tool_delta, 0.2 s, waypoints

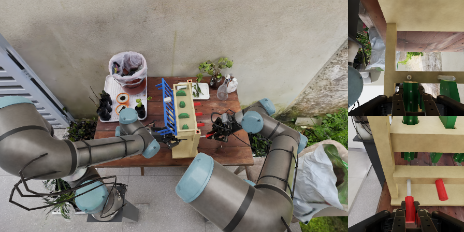R 182 890 429, -64 77 -5, -8 0 100, 16. L 54 866 419, 98 17 7, -7 0 100, 27. Camera 1036, 0 85 52, 100 0 0

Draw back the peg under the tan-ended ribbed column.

R496501497498499503484 L500500500500500500499
